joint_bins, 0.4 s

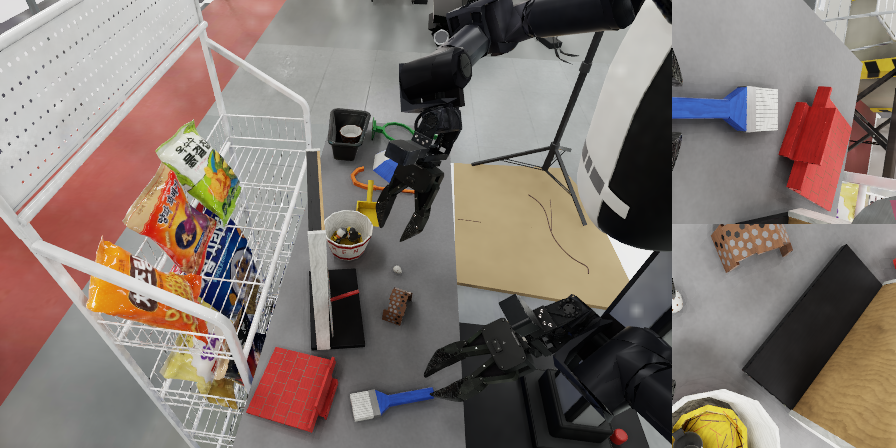R joints -58 -44 71 -115 -93 64 -34, 397 -46 100, 30 35 -89, 78 -62 2, 55. L joints -2 60 -72 -123 54 -24 76, 311 254 46, 78 25 -58, 30 -95 0, 35. Camera 433 588 763, 9 -69 -71, -99 -13 -1

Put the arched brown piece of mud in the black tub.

121 147 137 131 148 133 151 146 128 128 128 128 128 128 128 92
